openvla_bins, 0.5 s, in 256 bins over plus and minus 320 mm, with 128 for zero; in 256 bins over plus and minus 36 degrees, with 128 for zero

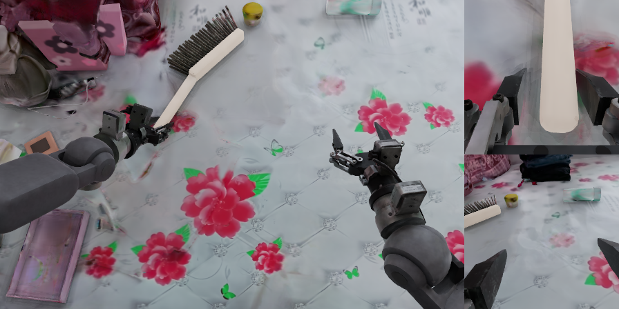R 261 -57 768, -11 -75 66, 99 -15 -1, 88. L -186 -91 986, 36 -36 86, 91 35 -23, 46. Camera 855, -6 -43 -90

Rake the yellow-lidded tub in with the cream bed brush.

128 128 128 128 128 128 255 130 109 137 127 119 110 5
